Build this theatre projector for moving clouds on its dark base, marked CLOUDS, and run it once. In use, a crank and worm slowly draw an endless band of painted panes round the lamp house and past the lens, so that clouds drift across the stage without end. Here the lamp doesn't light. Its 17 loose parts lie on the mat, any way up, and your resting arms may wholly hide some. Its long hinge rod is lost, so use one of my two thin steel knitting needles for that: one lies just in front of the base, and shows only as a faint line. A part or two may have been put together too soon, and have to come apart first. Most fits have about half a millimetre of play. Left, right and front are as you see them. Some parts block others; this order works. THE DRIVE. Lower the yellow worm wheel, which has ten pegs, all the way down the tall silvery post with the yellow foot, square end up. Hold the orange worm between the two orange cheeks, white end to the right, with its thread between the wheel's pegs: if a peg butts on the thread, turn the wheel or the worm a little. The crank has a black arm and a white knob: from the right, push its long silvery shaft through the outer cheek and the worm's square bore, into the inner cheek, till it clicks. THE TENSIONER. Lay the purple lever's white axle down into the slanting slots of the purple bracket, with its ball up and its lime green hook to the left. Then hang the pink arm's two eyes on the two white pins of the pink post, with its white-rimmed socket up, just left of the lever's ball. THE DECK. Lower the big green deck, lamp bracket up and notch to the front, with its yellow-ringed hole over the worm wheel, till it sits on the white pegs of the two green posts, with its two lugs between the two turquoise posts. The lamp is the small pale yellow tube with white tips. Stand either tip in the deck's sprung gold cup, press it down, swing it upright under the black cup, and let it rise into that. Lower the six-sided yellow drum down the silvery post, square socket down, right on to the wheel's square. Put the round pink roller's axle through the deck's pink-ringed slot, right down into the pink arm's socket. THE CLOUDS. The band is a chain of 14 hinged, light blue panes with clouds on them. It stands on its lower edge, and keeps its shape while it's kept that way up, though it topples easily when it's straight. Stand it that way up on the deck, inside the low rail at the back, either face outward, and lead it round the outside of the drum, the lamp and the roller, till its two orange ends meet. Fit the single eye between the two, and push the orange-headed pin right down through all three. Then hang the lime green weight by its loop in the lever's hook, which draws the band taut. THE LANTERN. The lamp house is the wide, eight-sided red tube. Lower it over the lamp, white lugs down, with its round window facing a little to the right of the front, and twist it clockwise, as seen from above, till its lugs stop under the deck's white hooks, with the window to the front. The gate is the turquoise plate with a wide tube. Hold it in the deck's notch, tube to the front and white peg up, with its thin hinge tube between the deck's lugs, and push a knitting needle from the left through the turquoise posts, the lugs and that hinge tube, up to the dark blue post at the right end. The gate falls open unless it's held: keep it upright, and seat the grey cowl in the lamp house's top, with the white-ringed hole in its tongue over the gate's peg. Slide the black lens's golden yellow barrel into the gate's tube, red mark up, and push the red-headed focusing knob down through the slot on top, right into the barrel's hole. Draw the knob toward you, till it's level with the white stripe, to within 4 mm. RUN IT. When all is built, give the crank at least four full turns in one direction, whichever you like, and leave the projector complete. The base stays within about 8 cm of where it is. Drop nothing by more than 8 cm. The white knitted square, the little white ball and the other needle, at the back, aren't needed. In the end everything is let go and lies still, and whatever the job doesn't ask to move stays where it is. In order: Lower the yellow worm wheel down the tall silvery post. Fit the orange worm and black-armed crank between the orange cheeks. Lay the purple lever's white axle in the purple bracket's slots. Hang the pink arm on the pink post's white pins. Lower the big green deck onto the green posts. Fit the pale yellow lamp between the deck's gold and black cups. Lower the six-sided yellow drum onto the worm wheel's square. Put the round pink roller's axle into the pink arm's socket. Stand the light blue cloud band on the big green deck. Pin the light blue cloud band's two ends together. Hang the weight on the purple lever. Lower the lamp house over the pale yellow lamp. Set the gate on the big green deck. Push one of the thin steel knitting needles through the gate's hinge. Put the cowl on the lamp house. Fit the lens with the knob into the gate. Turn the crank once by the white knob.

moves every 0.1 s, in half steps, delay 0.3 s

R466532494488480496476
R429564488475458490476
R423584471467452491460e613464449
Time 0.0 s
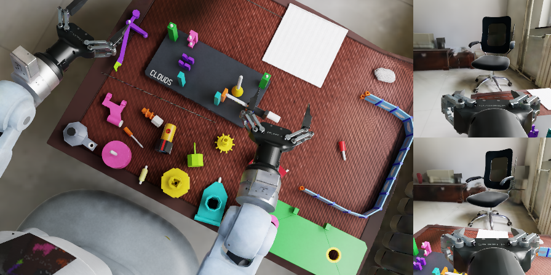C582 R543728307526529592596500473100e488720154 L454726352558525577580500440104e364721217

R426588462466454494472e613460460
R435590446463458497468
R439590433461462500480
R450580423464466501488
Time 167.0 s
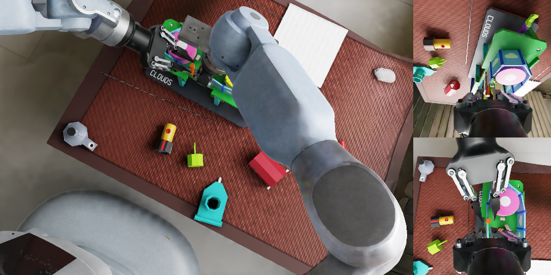C582 R498748322477597510541500591012e549632240 L496741324568571483523501597024e365645315

R504476499 L486474503
R507452497 L471452507
R506454470501522497518 L478454510
R500472438499542496518e522434457 L491470505
R485502399497554499525e503400467 L497486499
R497516390499562492516 L499492503
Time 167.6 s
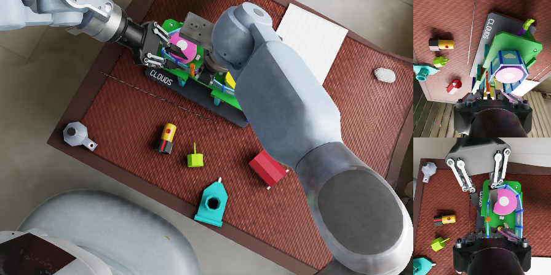C582 R499741319479597513553500585022e551626236 L491735325568572483523501597024e363643314

R498536370496568495519 L500496500
R491546362497570497513e533510451 L500496500
R484566367498568501514e523526470
R484582373499562503508
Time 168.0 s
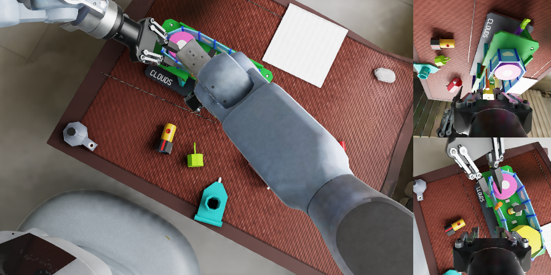C582 R499743304488597521581498558045e554619229 L491734325568571483524501597024e361642314

R484602395499546503505
R485610420499536503500
R488578447499520503500
R495544470498508501500e504544494
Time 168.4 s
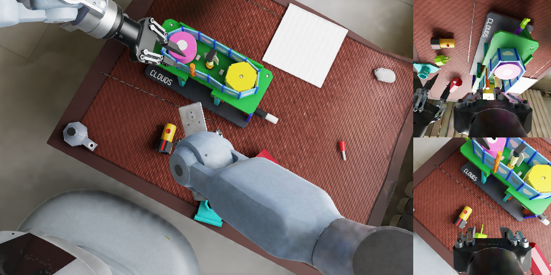C582 R498758282498596527599498516058e559627224 L491734325568571483523501597024e361642314

R500514494e504522492
R499506496
hold
hold
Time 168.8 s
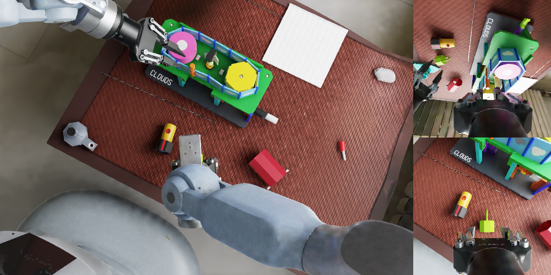C582 R497769275499597526600499506058e559638225 L491734325568571483523501597024e361642314

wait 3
R500518504
R501538508498500501500
R500538506
R504530505
R501522502
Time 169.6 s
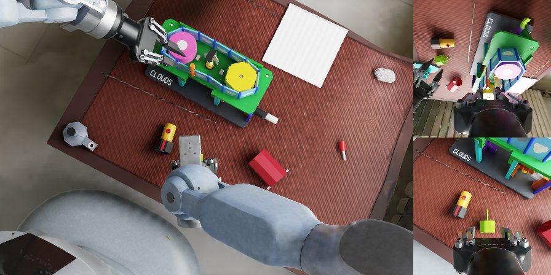C582 R496773276499597526600500506058e559641226 L491734325568571483523501597024e361642314

R502518499
R502508499500500500460
R502504499498500501460e504506492
R499502498498500501460
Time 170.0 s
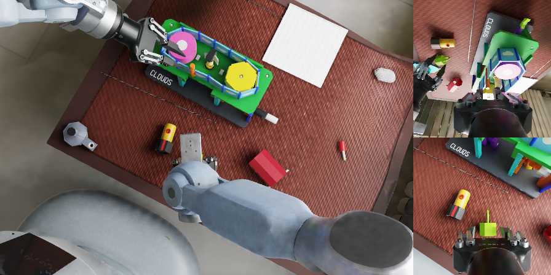C582 R496777277499597526600499506053e558644227 L491734325568571483523501597024e361642314

R500502500500502500464
R499502498500500500464
R501502497500500500464
R501482497
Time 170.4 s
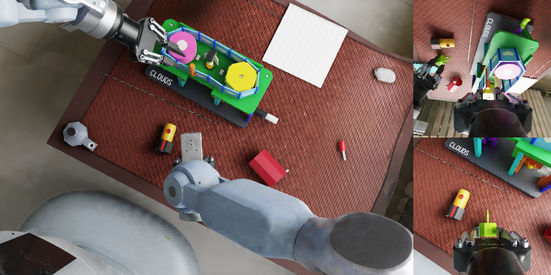C582 R496777277499597526600500506037e558644226 L491734325568571483523501597024e361642314

R501462497
R499448503
R496444508
R496464506
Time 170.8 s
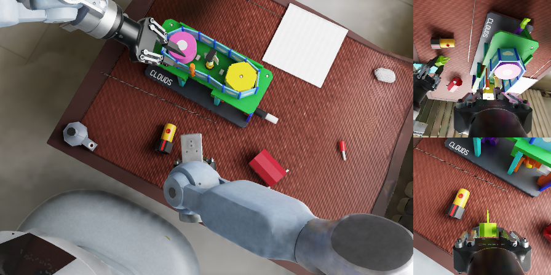C582 R497775276499597525600499506037e559643226 L491734325568571483523501597024e361642314

R498484507
R501496502
R501496502
R499496503
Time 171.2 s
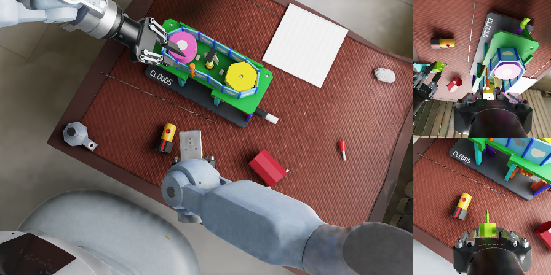C582 R496768276499597525600500506037e560638224 L491734325568571483523501597024e361642314

R500496504
R501496504
hold
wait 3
R487468516504470499490 L489466481472500504511
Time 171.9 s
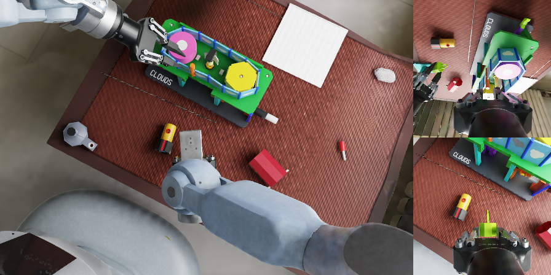C582 R497767277499597526600500506037e560636224 L491734325568571483523501597024e361641314

R473434531509440495490 L477430462441500509511
R471418541512434491490 L478432474436494505514
R468422535512434491490 L478460474436490505508
R470422535514434491490 L469488463434486506510
R473422536515434490490 L470492460435482503507
